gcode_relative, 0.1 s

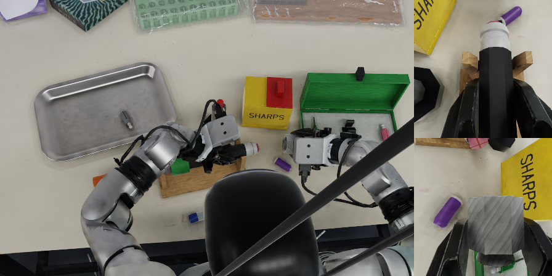R 326 -158 65, 55 55 -63, 81 -15 57, 40. L 322 -22 58, 10 -70 -70, -99 -13 -1, 27. Camera -104 74 908, 48 -5 -87, -11 -99 0

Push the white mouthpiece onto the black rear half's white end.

T1 G91 G1 X1.4 Y5.7 Z-1.1 A-0.5 B-0.8 C1.5 S0.2
T2 G91 G1 X0.0 Y0.0 Z0.0 A0.0 B0.0 C0.0 S0.0
